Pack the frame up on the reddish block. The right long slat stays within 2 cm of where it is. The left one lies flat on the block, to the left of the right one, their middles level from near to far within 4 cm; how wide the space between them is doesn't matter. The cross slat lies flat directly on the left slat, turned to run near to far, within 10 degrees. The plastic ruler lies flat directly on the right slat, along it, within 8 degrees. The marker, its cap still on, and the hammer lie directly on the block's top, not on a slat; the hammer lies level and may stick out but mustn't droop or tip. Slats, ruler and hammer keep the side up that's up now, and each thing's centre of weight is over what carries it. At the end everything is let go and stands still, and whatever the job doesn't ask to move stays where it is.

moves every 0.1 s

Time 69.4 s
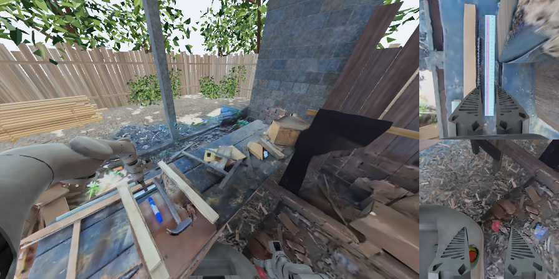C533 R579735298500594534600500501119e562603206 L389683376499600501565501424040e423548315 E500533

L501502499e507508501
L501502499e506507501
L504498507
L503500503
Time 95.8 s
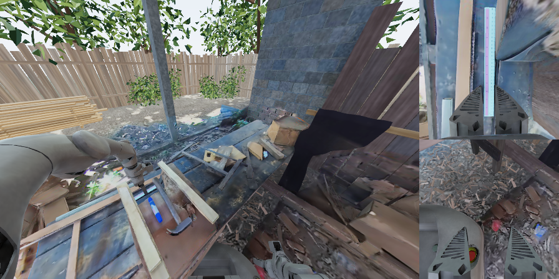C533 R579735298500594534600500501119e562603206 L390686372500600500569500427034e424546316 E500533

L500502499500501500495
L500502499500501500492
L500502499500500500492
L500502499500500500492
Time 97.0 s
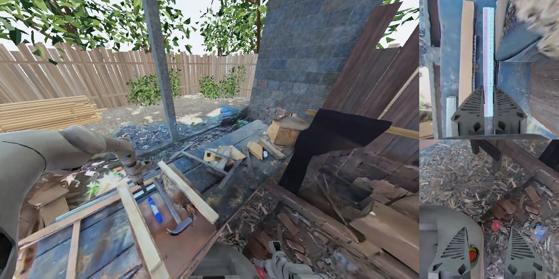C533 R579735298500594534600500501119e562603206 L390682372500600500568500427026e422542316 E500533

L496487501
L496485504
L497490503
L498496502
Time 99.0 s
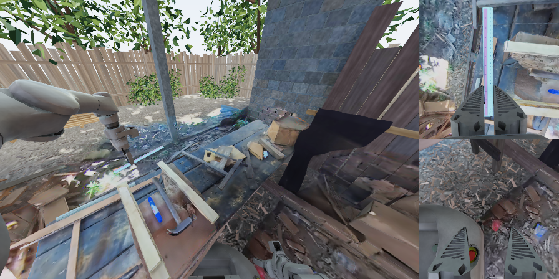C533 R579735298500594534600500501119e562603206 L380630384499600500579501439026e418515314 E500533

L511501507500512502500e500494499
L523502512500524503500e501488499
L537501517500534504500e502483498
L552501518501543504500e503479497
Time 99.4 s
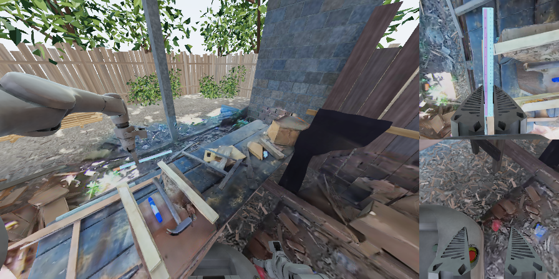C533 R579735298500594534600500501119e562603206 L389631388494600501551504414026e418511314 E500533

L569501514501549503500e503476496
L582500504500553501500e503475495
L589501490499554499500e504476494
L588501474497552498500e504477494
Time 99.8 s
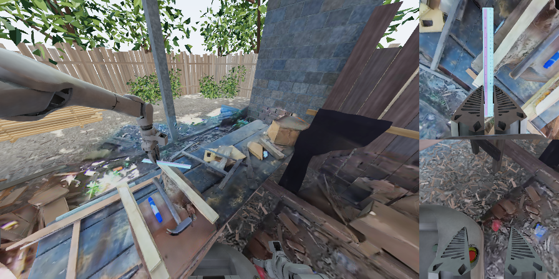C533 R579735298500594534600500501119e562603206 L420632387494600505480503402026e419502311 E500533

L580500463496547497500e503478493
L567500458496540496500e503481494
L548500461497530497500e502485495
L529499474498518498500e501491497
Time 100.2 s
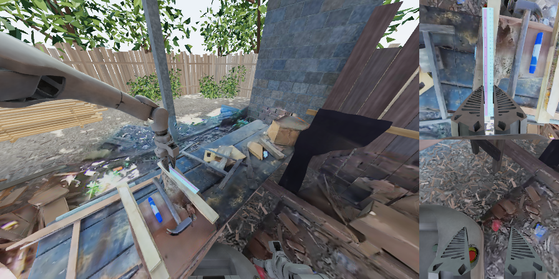C533 R579735298500594534600500501119e562603206 L444633372500600501435501424026e420496309 E500533

L512498490499507499500e501496499
L503499499
hold
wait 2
L501506500
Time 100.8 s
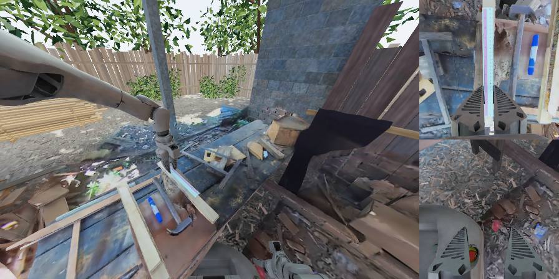C533 R579735298500594534600500501119e562603206 L446632371501600501432501427026e421495309 E500533

L501512500
L500517499
L499518500
L499513500
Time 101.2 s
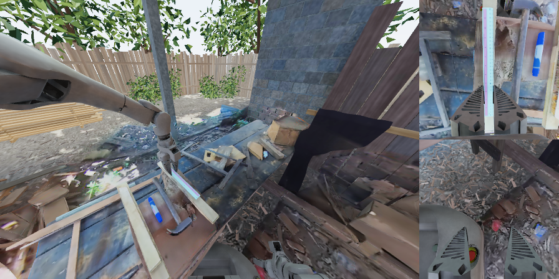C533 R579735298500594534600500501119e562603206 L446637371501600501432501427026e421498310 E500533

L498509500
L498508501
L499508500
L499508500
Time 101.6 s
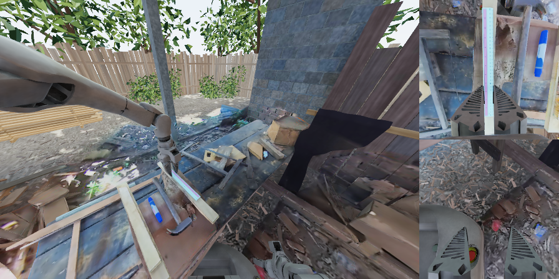C533 R579735298500594534600500501119e562603206 L446640371501600501432501427026e422499311 E500533

L499506500500500501517
L498504500500500501517
L499502500500500500511
L499502499
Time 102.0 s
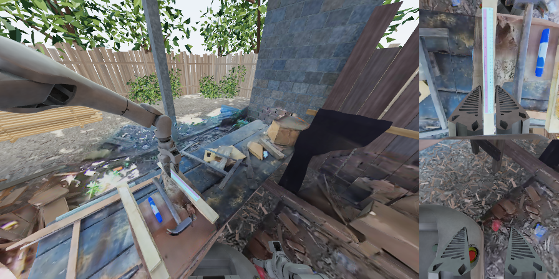C533 R579735298500594534600500501119e562603206 L446641371500600501432501427041e422499311 E500533

L500502499
L500502499
hold
L500496500
L500489500
L500484501
L501483501
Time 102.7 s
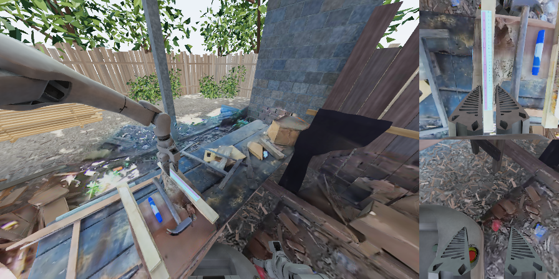C533 R579735298500594534600500501119e562603206 L445637371500600501431500427041e421497310 E500533

L502484500
L502489500
L503489500500499499510
L503486500499499500510
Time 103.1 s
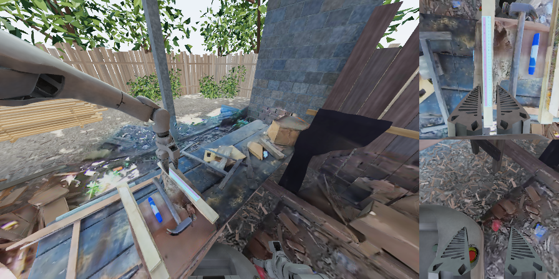C533 R579735298500594534600500501119e562603206 L445633370500600501432500427047e421495309 E500533

L502484501499500500506
L502483502
L502488501
L502488501500499499510
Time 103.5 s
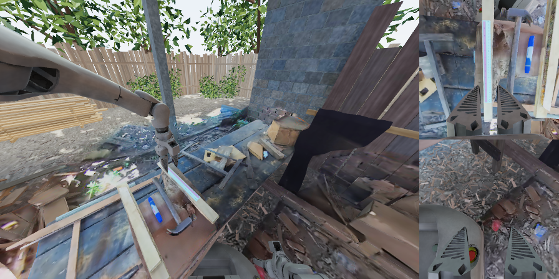C533 R579735298500594534600500501119e562603206 L445628371499600500431500427052e420492307 E500533

L503486500500499499510
L503483500500500499506
L503482500
L503488500
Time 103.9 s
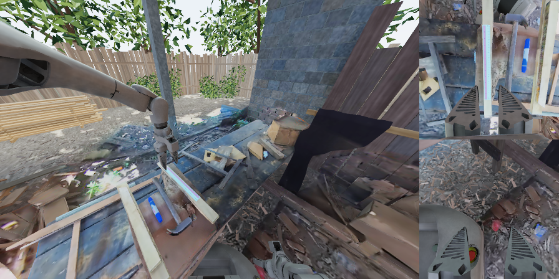C533 R579735298500594534600500501119e562603206 L445622371500600501431500427059e420490306 E500533

L503494501
L503498500
L502498500
L502498500
L502498500
L502499501
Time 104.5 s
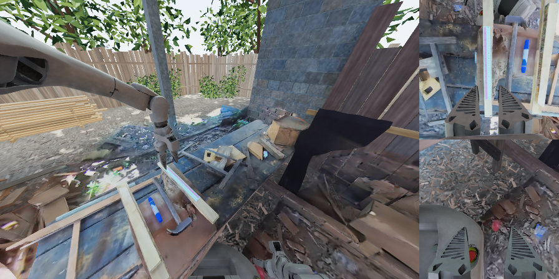C533 R579735298500594534600500501119e562603206 L446621371500600500431500427059e420489305 E500533

hold
hold
hold
hold
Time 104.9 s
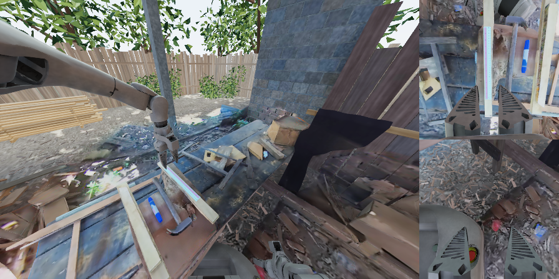C533 R579735298500594534600500501119e562603206 L446621371500600500431500427059e420489305 E500533

hold
hold
hold
hold
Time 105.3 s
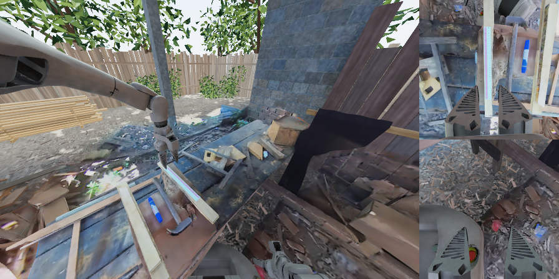C533 R579735298500594534600500501119e562603206 L446621371500600500431500427059e420489305 E500533

hold
hold
hold
hold
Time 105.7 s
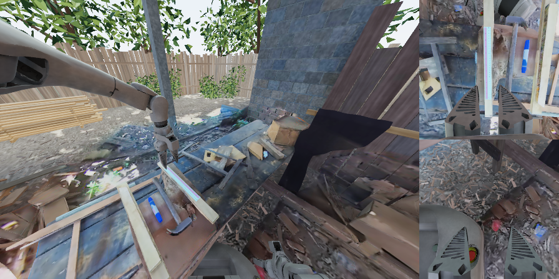C533 R579735298500594534600500501119e562603206 L446621371500600500431500427059e420489305 E500533

done
